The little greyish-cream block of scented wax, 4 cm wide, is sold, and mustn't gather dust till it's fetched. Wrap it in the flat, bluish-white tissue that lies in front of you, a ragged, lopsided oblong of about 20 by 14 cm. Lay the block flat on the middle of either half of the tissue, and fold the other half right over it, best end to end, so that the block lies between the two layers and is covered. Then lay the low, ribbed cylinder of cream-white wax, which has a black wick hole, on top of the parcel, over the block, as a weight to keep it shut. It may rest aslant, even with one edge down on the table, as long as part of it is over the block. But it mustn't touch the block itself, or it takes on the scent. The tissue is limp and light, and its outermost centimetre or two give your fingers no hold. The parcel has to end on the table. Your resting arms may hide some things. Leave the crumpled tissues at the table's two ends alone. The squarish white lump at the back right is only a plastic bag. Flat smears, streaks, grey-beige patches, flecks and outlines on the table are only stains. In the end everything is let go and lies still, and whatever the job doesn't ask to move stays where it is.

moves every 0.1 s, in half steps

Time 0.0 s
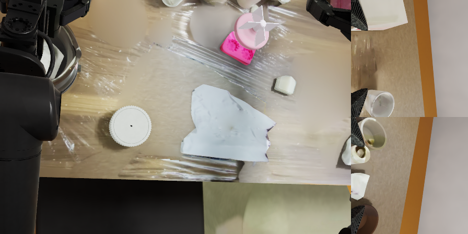C573 R626665341471555578594501534095e624629209 L492672331511559580599499488095e484630198

R503506488495494494469
R503514474491488489469
R508520459484482484473e575478484
R507524449480476480487e589470487
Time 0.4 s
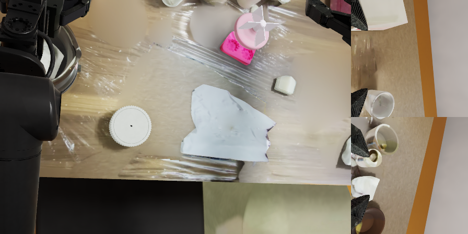C573 R626669335468563570590498543066e632627208 L492672331511559580599499488095e484630198

R515526446481474474500
R511526447481474476500
R508528445480476478500
R511526447480476478500
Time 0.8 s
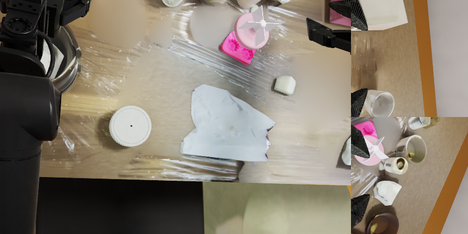C573 R628674324468577555581491559065e646621207 L492672331511559580599499488095e484630198

R508526445480474478500
R510526445479474476500
R510526445479474476500
R509526447480474478500
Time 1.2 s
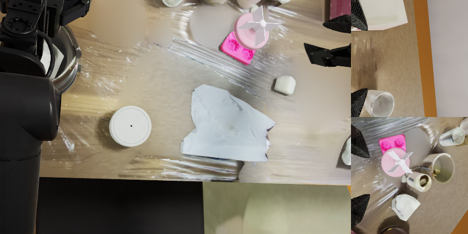C573 R629680313473589537567490574065e656613209 L492672331511559580599499488095e484630198

R509528449482474478500
R509528451482474478500
R507530451480474478500
R507532455479474476500
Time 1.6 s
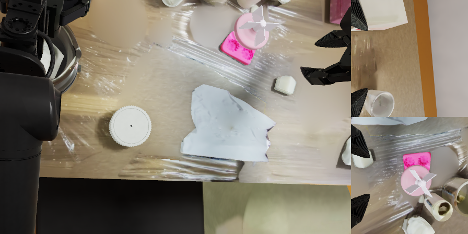C573 R631686302482597519551492586065e664607214 L492672331511559580599499488095e484630198

R508532461482478478500
R505526471486482483500
R504520477489484487500
R505512487493492493500
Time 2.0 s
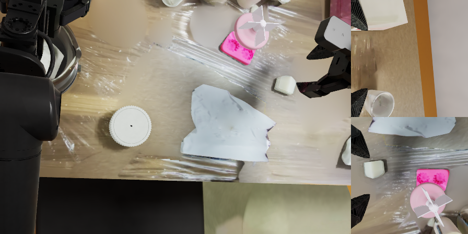C573 R631692296491599508539496592065e666604220 L492672331511559580599499488095e484630198

R505510491495494492500
R505510489495492492500
R501510488493492495500
R503508492495494494500
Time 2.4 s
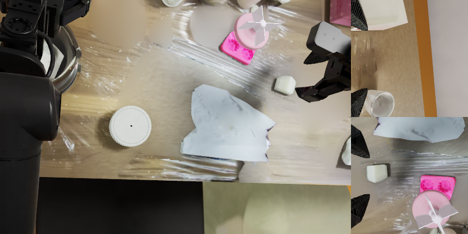C573 R631694293495600504534498594065e666604223 L492672331511559580599499488095e484630198

R503508492495494492500
R503510490495494492500
R503510492495494494500
R504504496496496496500
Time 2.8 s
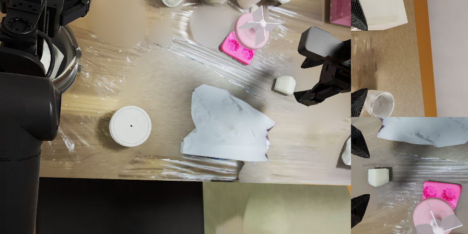C573 R631696291499600500530500595065e666604224 L492672331511559580599499488095e484630198

hold
R502498504
hold
hold
R504524502
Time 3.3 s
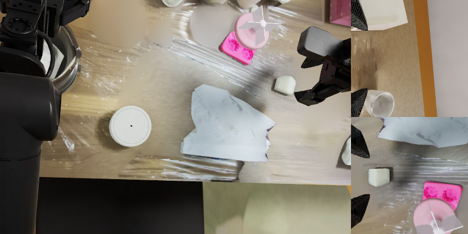C573 R632696291500600500530500595065e665604225 L492672331511559580599499488095e484630198

R502544502
R498548498
R496528496
R498522498
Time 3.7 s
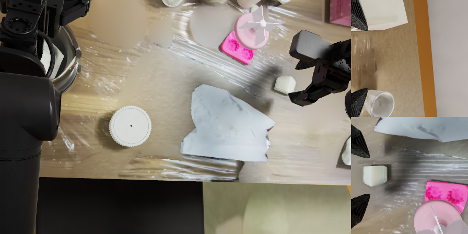C573 R633703292500600500530500595065e663607225 L492672331511559580599499488095e484630198

R498524500
R498524498
R496520498
R498518498
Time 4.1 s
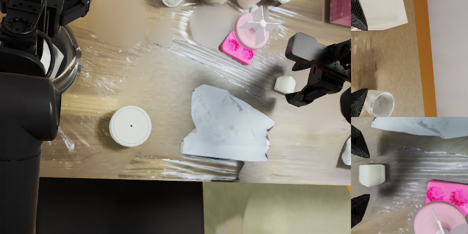C573 R633708292500600500530500595065e662608225 L492672331511559580599499488095e484630198

R498516498
R498516500
R496516500
R496512500
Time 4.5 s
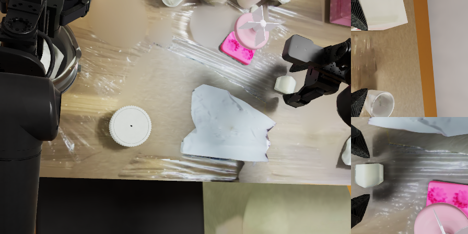C573 R633711292500600500530500595065e660609225 L492672331511559580599499488095e484630198

R496504500
hold
R496500500
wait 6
R500500500500498500464
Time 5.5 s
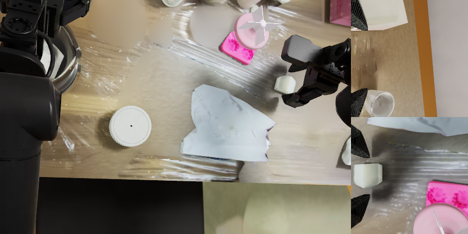C573 R633711292500600500530500595061e660610225 L492672331511559580599499488095e484630198

R500500500500498500464
R500500500500500500472
R500500502502500500488
R502500502500500500488
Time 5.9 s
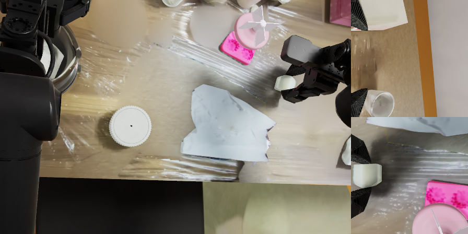C573 R633711292500600500529500596041e660609225 L492672331511559580599499488095e484630198

R502500498500500500488
R500488500500490500490
R502478500500480500490
R504466500500472500490
